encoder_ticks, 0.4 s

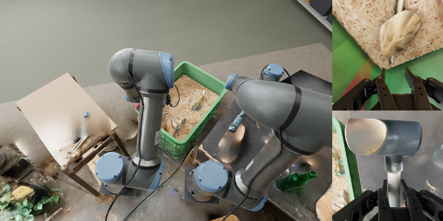R joints -106 -106 -117 -46 90 20, 445 -469 49, 0 0 -100, -60 -80 0, 30. L joints -93 -133 -118 -29 107 57, 462 122 -150, -16 31 -94, -89 -46 0, 43. Camera -164 -17 973, 51 2 -86, 8 -100 2
839,838,716,1519,3072,2271,30,988,533,700,1720,3270,2693,43

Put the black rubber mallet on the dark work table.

834,800,698,1574,3072,2265,0,988,533,700,1719,3270,2693,43
